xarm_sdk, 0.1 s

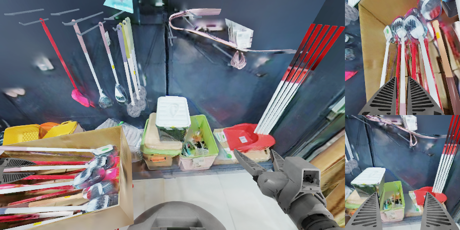R 341 -270 390, 93 -3 -37, -3 -100 1, 119. L 334 608 280, 52 -12 -85, -85 -2 -52, 27. Base. Camera 54 26 825, 75 0 -66, 0 -100 0
right.set_servo_cartesian([340.6, -270.1, 390.0, 177.7, -68.0, 0.5])
right.set_gripper_position(842)
left.set_servo_cartesian([333.8, 607.9, 280.0, -148.3, -6.5, -92.5])
left.set_gripper_position(188)
base.move(0.0, 0.0, 0.0)

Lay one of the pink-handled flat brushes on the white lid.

right.set_servo_cartesian([340.7, -270.1, 390.2, 177.8, -68.0, 0.5])
left.set_servo_cartesian([337.2, 607.5, 274.6, -148.3, -6.5, -92.5])
left.set_gripper_position(192)
base.move(-0.1, -0.2, 0.0)
